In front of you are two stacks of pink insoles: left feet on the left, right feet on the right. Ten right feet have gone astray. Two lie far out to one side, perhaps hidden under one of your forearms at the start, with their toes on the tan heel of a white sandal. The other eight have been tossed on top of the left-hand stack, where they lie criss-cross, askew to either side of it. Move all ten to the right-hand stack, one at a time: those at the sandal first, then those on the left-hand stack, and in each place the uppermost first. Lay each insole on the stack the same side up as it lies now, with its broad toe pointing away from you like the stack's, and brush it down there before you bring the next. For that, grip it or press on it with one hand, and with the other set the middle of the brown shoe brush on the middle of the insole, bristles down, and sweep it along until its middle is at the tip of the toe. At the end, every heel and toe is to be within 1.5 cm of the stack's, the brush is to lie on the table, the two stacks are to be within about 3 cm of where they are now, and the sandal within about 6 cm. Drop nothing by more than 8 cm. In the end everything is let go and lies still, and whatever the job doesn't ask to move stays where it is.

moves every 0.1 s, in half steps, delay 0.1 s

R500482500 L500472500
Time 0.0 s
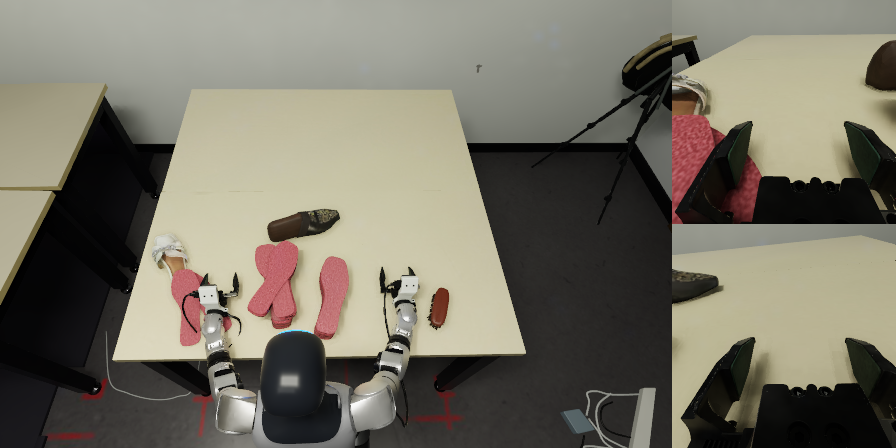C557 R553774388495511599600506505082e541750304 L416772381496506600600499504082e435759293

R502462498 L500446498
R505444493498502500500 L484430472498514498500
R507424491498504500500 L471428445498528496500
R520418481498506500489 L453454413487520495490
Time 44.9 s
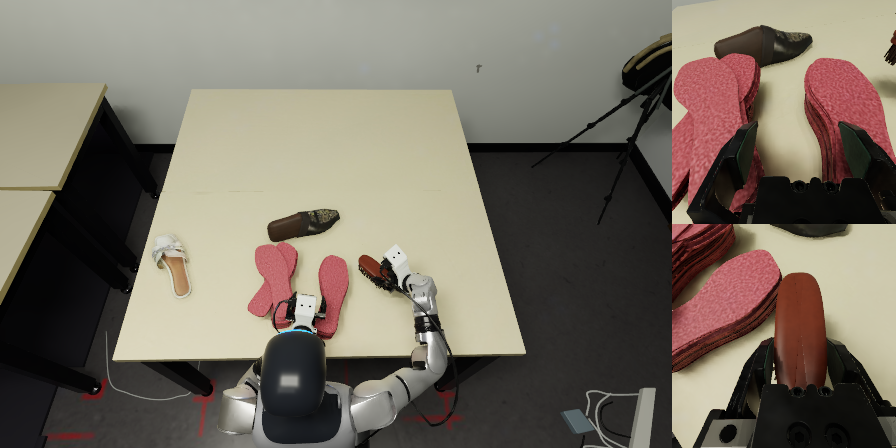C557 R536753372445563555572503569043e560728304 L485756357507534594599507491072e451762295

R489456509517494506490 L413492515507460495500
R489458509515496506490 L413496511504458498500
R489460509515496506490 L428496507502466498500
R491464509513496505490 L442498505500472498500
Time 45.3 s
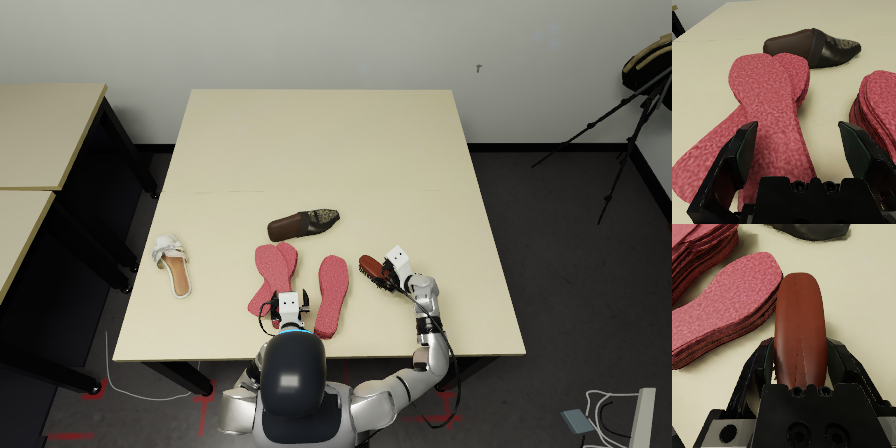C557 R536752371444562555571503570043e561728303 L471755359487531594599504512072e448763293

R493470509512496503490 L464498504500482498500e511504493
R495480507508498503490 L480498502500490500500e511504495
R496490502 L488500501
R498496500 L492498501
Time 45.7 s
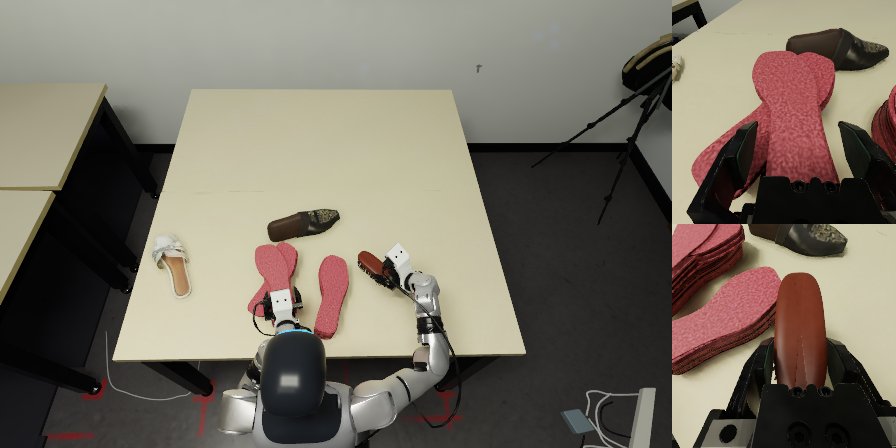C557 R535748373442558557570500571043e561728303 L466755360479532592598502521072e450763292

L496498500
L496498500
hold
hold
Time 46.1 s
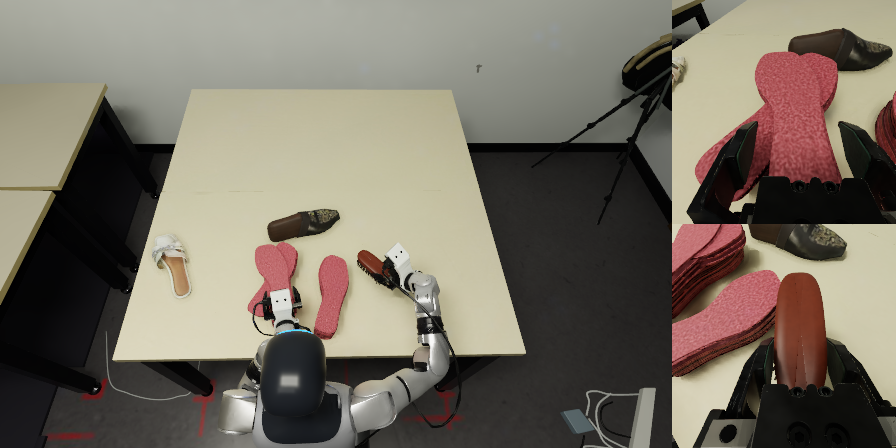C557 R535747373442557558570500571043e561728303 L465755360478532592597503522072e450763292

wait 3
L502506500498496496500
L502514498493494495500
L502522498491492495500
L500524498494494497500
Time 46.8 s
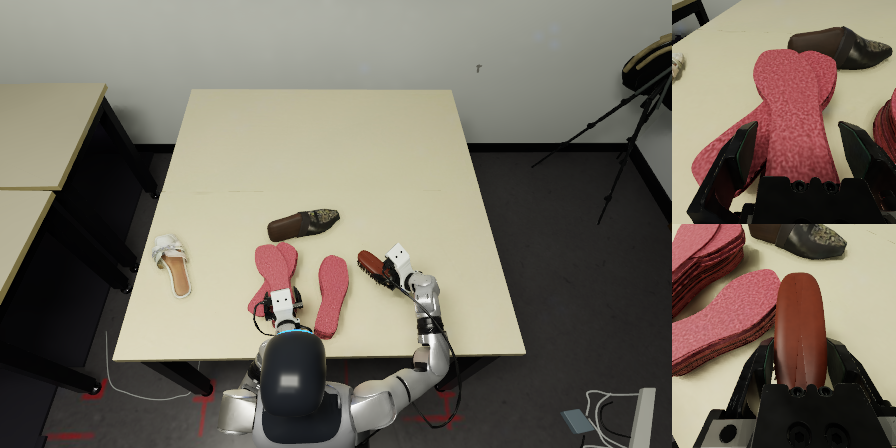C557 R535748373442557558570500571043e561728303 L466756360477534591597502523072e451763291

L500522500496496497500
L504520500496498498500
L504518500e511504489
L504518500e508504485
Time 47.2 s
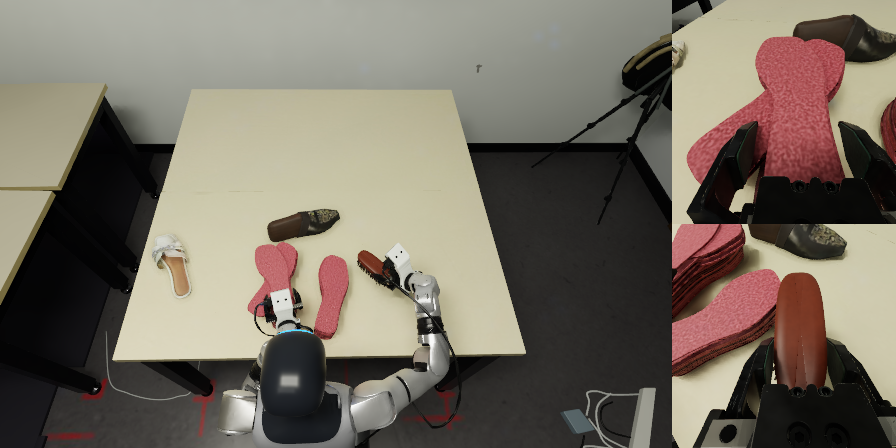C557 R535748372442557558570500571043e561728303 L465760360475537590596501526072e452764290

L502514500
L500508502500500500472
L502506500500500500472
L504506500500502500483
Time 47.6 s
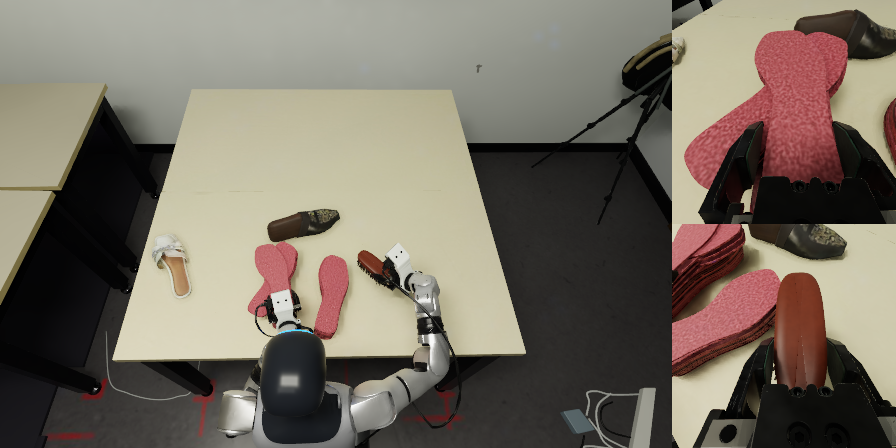C557 R535748372442557558570500571043e561728303 L465761360474537589596501527059e453764289

L502504500498500500487
L504504500498500500487
L504504500498500500487
L504504500
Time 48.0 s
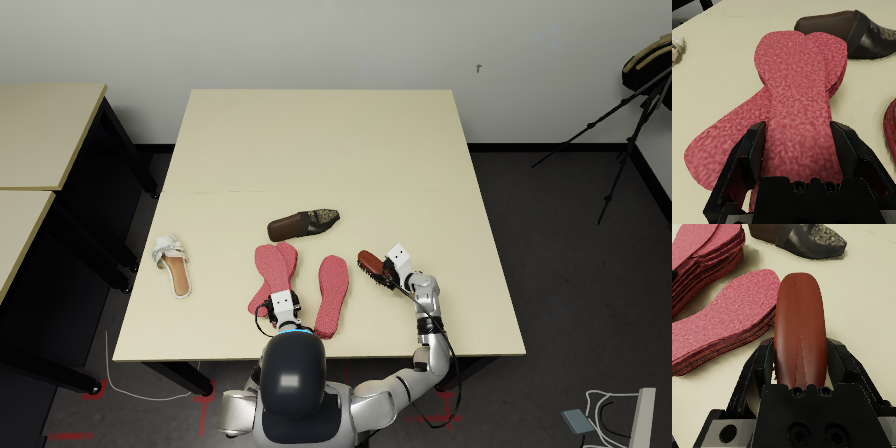C557 R535748372442557558570500571043e561728303 L465761360474537589596501527057e453764289

hold
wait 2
L506482497498506500490
L509462495498512500490
L521464489500524500490
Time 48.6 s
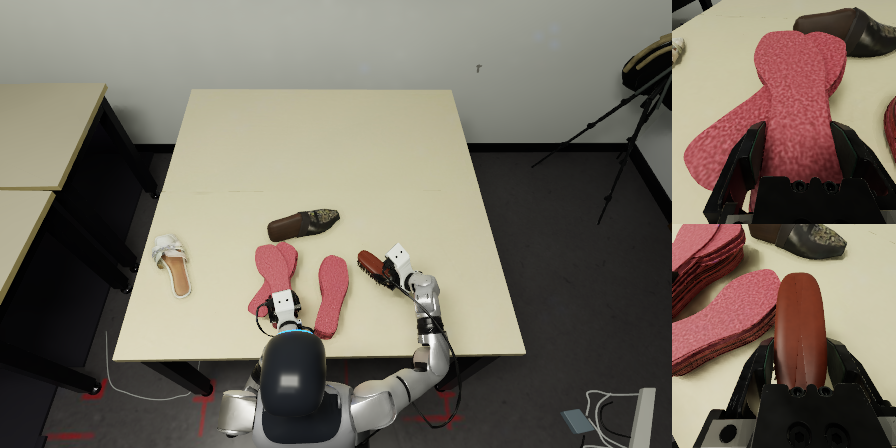C557 R535748372442557558570500571043e561728303 L466761359476538589597503525057e453764289

L522472485502530502490
L528484482500534504490
L530486482500536504490
L530488482500536504490
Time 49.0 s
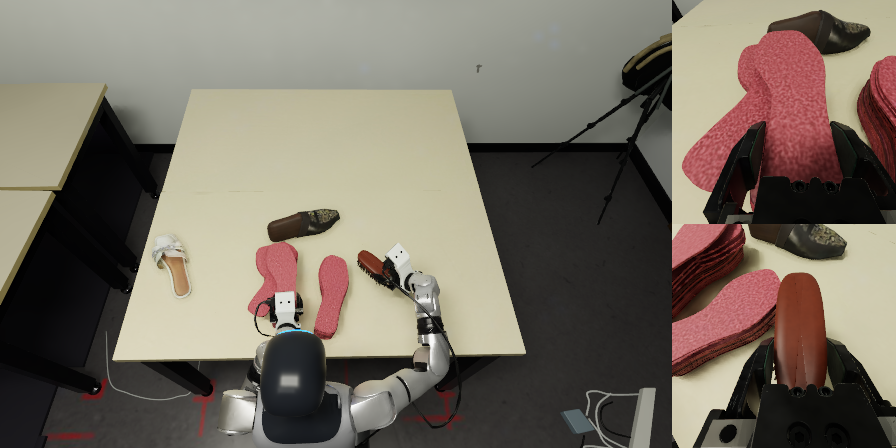C557 R535748372442557558570500571043e561728303 L471757357491539592600505507057e452764291

L530488482500538502490
R490498499500498500490 L532488482500536502490
R481496496 L530486484500536502490
R467496492498496502490 L532484484500536504490e459484523
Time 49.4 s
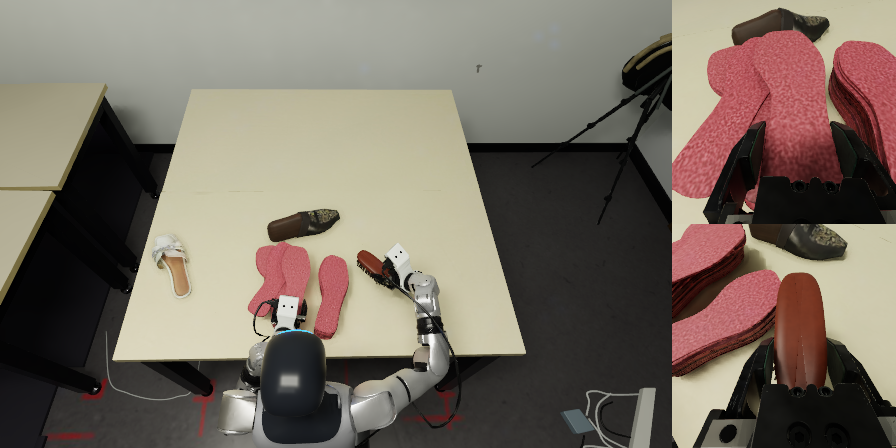C557 R534748372441557557570500571043e561728303 L476757354511541591599508485057e448763291

R457494491498494502490 L532486484500538504490e451480526
R446494486498492504490 L556492483498532500490
R442494485498492504490 L579496484496524497490
R435496480498492504490 L590502493496502497490
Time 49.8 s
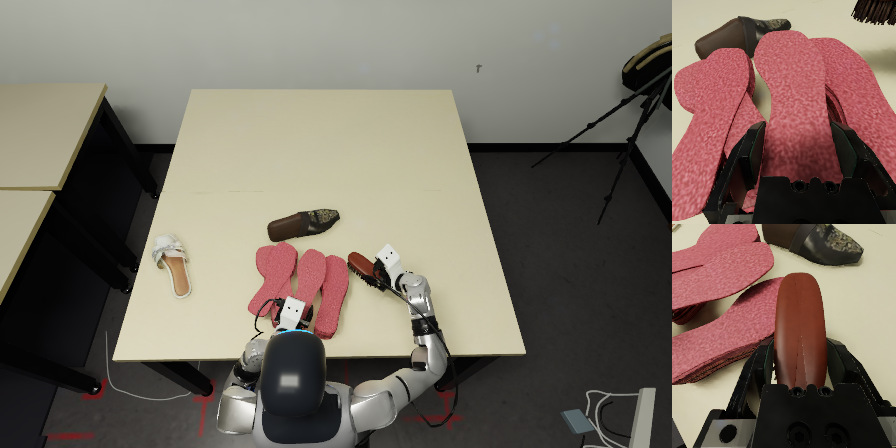C557 R526747371438556555567502574043e560729304 L484756351528542586593510464057e444761295

R437500479498492504490 L587512503496482498490e583498516
R439502477498492504490 L567516508498474498490e569500502
R445508477498494504490 L547522508502474500490
R453510478498494502490 L523520505504482498490
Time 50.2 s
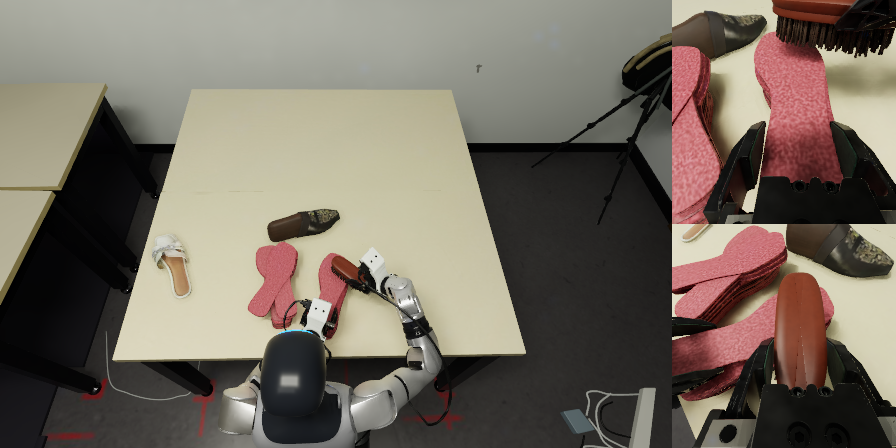C557 R515747367434555551563504577043e558732305 L499759350525546585595507469057e456761297

R461508481 L505518505504488500490
R472508485498496502490 L497508504504494498490
R476508487 L495502505
R487506494 L495498505
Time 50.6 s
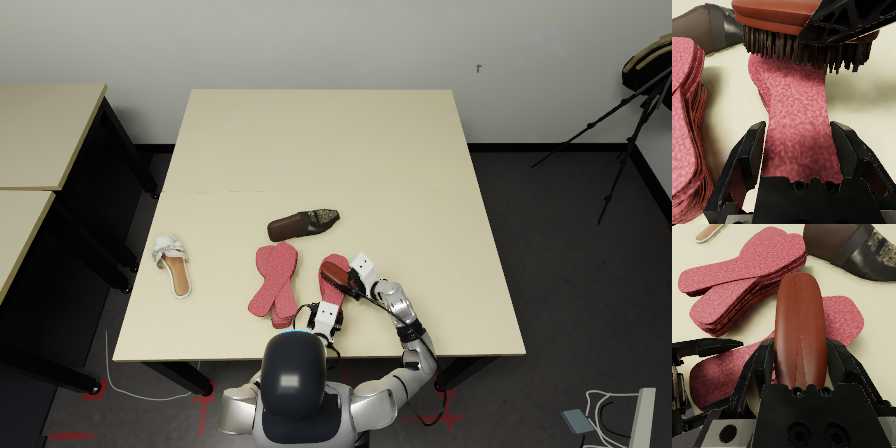C557 R508748364432554549561505579043e556735305 L502762350521544587596507474057e458762296

R493502495 L495496505
L495496505
L494496503
L494496503
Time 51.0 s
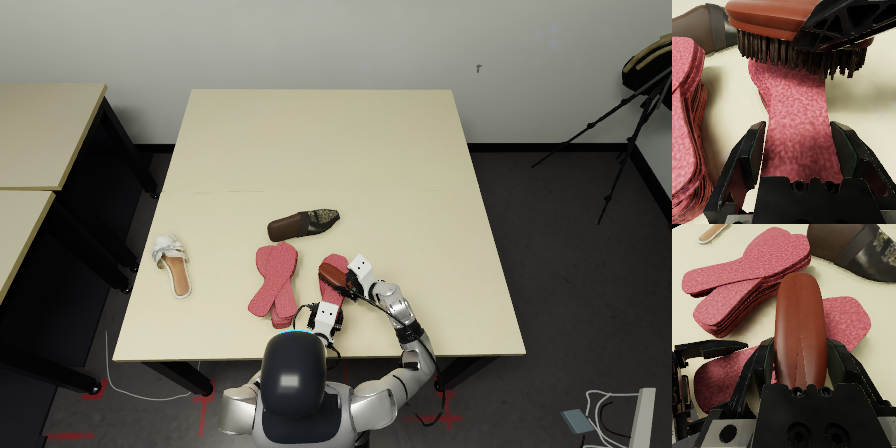C557 R507748363431554549561506579043e556736305 L502762350520544587596507474057e458762295

L494498503
L496498502
hold
hold
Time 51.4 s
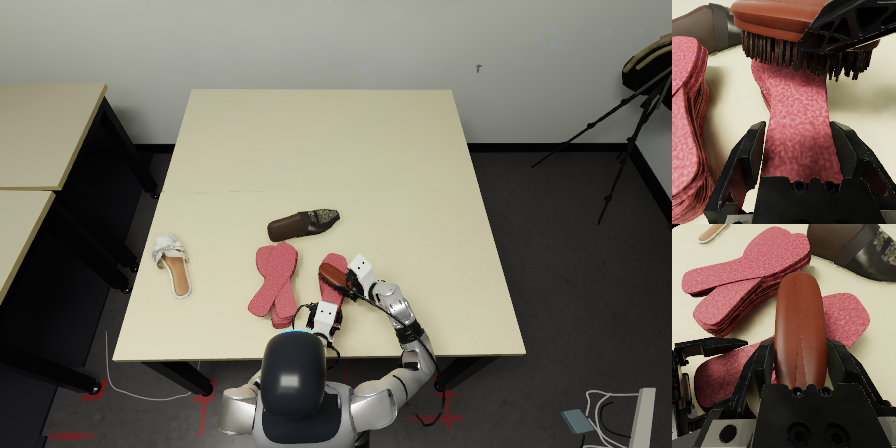C557 R507748363431554549561506579043e555736305 L501762351519544588597507475057e458762295

hold
R492508497500492500490
R483514492502484500490
R479530491502482498490
R483538492502484498490
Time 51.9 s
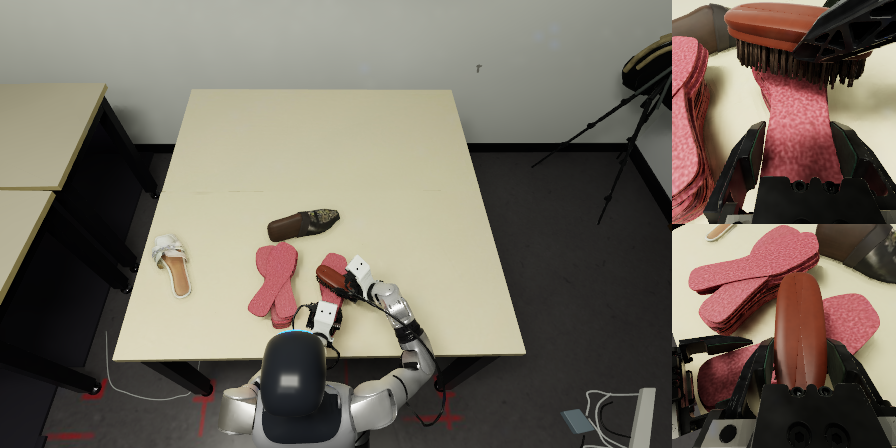C557 R505750362428553545556506582043e555736305 L501762351519544588597507475057e458762295

R489540495500490498490
R494534499
R499520510502500500490
R504518516500504498490
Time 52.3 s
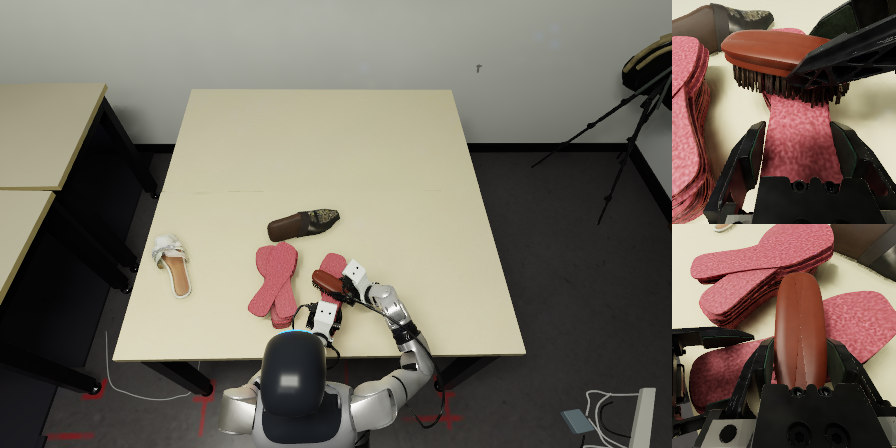C557 R503754362425552542551505586043e554738305 L501762351519544588597507476057e458762295

R508518531496510497490
R509516543495512495490
R514516563495516495490
R517516574495520495490
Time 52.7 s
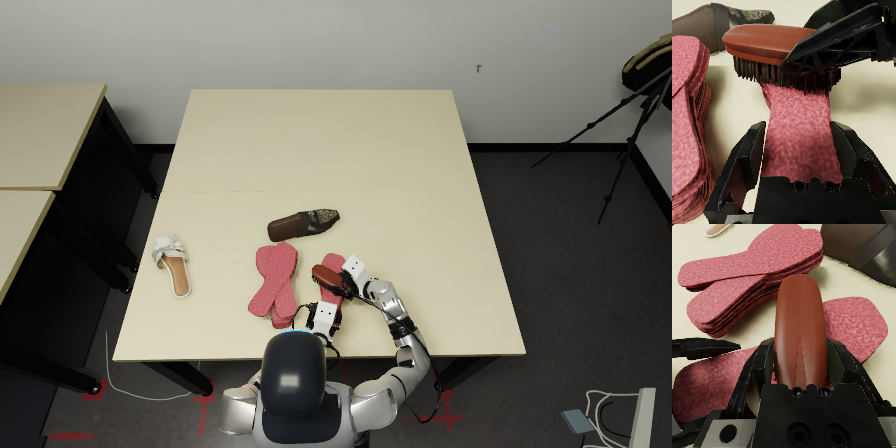C557 R503755367427552544555506584043e552737308 L501762351519544588597507476057e458762295

R518516582496522497490
R516516585496522497490
R518516578495520495490
R519518572495518495490
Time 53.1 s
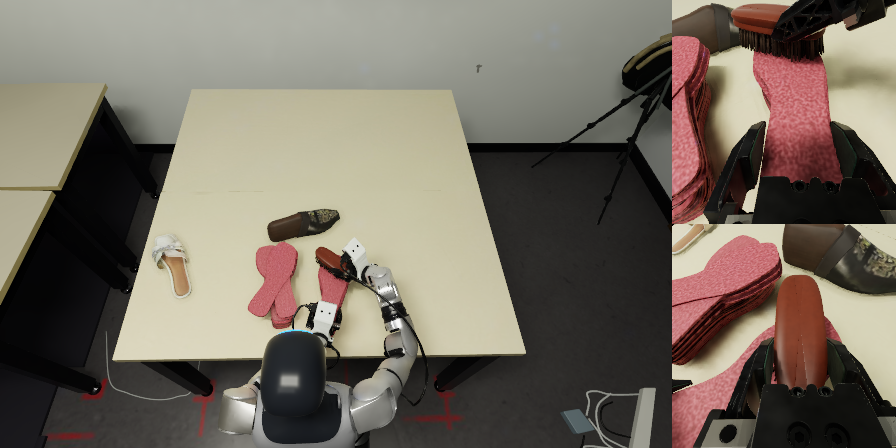C557 R504755382432552553564507576043e545734315 L501762351519543588597507476057e458762295

R517516556495514495490
R515518542495512495490
R513516523497506494490
R509514507497502494490
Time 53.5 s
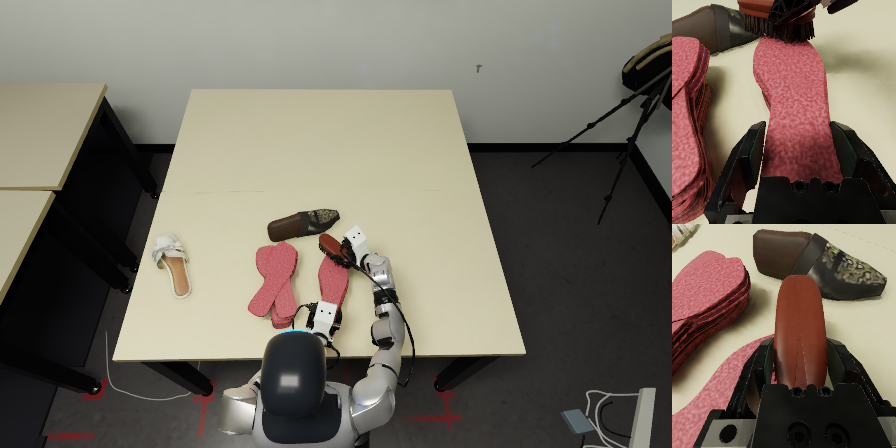C557 R506755392437552557570508571043e537729321 L501762351519543588597507476057e458762295

R506514499497500492490
R504512498497500492490
R504512498497500492490
R504512498497500494490
